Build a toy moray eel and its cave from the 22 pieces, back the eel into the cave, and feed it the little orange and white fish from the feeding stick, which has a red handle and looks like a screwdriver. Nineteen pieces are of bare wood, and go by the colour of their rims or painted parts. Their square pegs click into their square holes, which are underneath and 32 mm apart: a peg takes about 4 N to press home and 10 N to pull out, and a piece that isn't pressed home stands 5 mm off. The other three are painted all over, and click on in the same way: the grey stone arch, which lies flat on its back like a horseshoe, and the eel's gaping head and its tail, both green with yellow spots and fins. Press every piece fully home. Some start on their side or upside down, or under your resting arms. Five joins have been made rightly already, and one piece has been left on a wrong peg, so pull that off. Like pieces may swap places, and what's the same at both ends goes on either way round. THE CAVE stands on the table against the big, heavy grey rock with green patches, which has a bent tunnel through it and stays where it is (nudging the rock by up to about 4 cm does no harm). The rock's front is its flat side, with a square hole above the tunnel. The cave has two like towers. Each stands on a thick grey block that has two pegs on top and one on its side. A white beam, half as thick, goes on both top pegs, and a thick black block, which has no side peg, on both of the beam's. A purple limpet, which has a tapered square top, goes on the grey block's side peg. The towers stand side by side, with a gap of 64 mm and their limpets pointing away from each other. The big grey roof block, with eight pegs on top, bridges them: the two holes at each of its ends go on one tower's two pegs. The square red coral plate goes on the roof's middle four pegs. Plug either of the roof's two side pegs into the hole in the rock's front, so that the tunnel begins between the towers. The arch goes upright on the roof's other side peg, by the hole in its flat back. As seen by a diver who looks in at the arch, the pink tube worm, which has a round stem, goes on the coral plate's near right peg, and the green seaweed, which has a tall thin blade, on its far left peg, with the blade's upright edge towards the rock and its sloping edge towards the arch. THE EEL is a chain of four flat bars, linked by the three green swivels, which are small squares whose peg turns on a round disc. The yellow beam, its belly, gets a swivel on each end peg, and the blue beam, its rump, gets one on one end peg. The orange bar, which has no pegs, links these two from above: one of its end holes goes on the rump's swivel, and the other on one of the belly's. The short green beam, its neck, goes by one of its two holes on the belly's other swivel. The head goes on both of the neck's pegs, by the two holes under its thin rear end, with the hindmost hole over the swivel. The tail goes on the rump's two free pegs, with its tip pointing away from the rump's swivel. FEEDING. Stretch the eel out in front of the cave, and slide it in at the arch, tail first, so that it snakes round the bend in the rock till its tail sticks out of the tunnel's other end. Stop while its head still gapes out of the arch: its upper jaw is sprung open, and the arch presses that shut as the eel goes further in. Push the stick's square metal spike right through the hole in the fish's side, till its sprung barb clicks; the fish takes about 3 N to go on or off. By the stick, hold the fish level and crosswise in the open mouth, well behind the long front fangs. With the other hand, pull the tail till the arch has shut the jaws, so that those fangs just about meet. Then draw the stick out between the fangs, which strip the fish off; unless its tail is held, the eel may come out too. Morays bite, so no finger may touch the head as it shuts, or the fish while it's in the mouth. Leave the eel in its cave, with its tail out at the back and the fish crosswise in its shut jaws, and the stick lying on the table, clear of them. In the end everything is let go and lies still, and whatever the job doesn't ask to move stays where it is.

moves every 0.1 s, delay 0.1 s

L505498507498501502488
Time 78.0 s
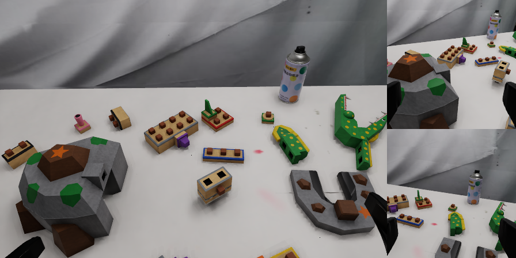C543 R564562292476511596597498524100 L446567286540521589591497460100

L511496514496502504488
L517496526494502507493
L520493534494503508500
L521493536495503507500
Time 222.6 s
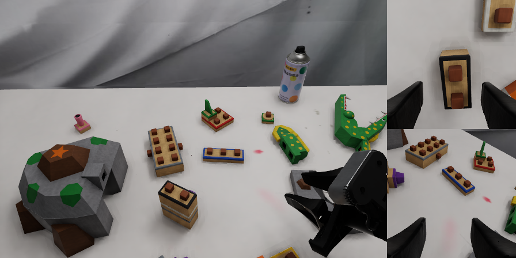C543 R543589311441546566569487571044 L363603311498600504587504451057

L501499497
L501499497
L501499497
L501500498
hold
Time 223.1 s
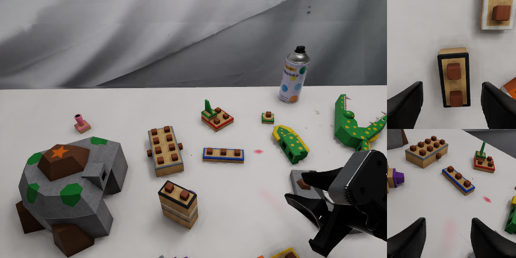C543 R543589311441546566569487571044 L363603310498600503587503450057

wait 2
L501507501500496500500
L502513501500493499500
L502513501500493499500
L502514501501495500500
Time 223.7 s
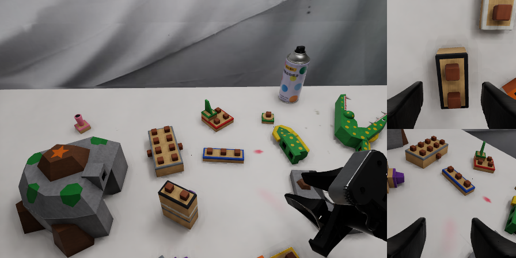C543 R543589311441546566569487571044 L363605310499600502589502454057

L503514501501496500500
L503514501501497500500
L503513501
L503513500
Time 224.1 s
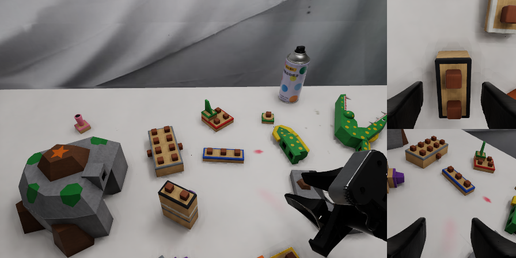C543 R543589311441546566569487571044 L363608310499600503590502456057

L503513500
L503512500
L503509501500498500490
L502506501500498500490
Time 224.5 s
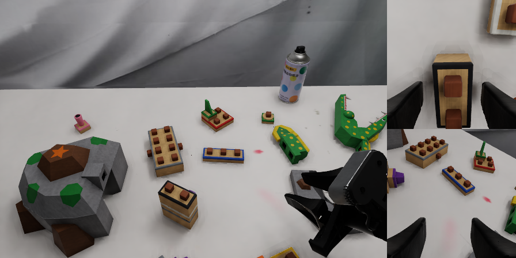C543 R543589311441546566569487571044 L363611310499600503590502456052

L502504500500498500494
L502503500
L502503500
L502503500
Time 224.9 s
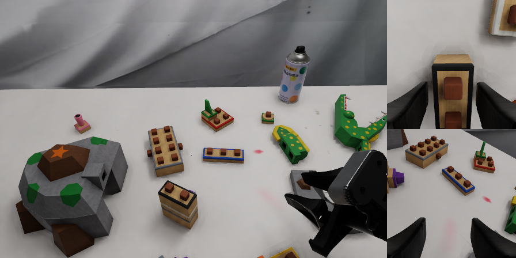C543 R543589311441546566569487571044 L363611310499600502590502457047

L502503500500500500491
L502502500500500500491
hold
hold
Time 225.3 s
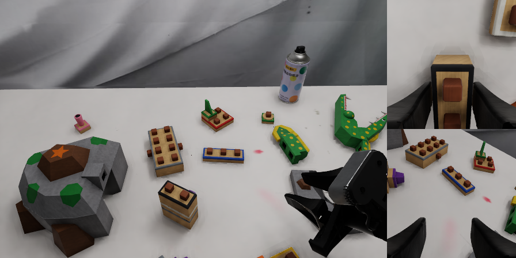C543 R543589311441546566569487571044 L364612309499600503591502458039

hold
hold
L500500501500500500482
L500500500500500500482
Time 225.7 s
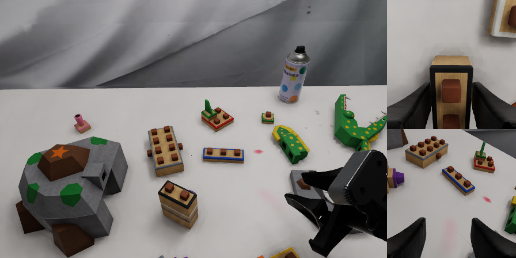C543 R543589311441546566569487571044 L364612310499600503591502458031

L500500500500500500490
L500500500500500500490
L500500500500500500490
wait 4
L500489500
L501479501
L510465508501502500490
L519453516501503500490
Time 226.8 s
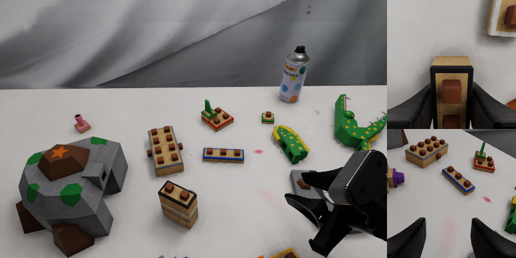C543 R543589311441546566569487571044 L364610309499600502590501457031

L529461522501504500490
L534474524501503500490
L534484523501503500490
L526488518
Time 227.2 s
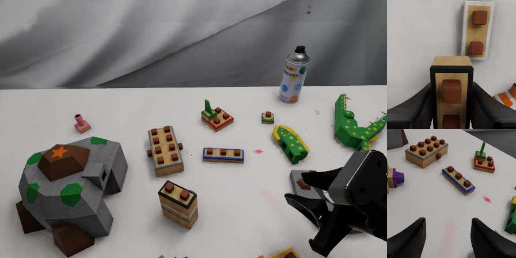C543 R543589311441546566569487571044 L373600316499600502588502453031

L520494514501501500490
L516498512502501500490
L514500511
L512502509502501500490
